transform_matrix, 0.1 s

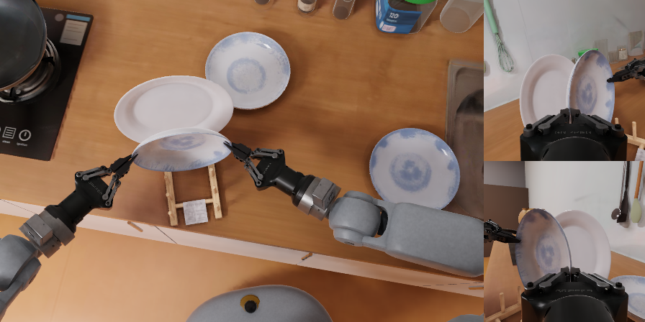R 453 5 152, 69 72 -11, 72 -69 2, 3. L 454 196 170, 62 -75 -21, -78 -59 -19, 4. Camera 152 27 1058, 28 -5 -96, -17 -99 0
right matrix: 0.061 0.724 0.687 0.453 0.088 -0.689 0.719 0.005 0.994 0.016 -0.106 0.152; gripper: 0.003
left matrix: -0.019 -0.782 0.623 0.454 -0.286 -0.593 -0.753 0.196 0.958 -0.192 -0.212 0.170; gripper: 0.004

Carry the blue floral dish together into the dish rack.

right matrix: 0.067 0.726 0.684 0.450 0.086 -0.687 0.721 0.007 0.994 0.011 -0.109 0.135; gripper: 0.000
left matrix: -0.013 -0.784 0.620 0.451 -0.288 -0.591 -0.754 0.196 0.958 -0.188 -0.218 0.153; gripper: 0.000
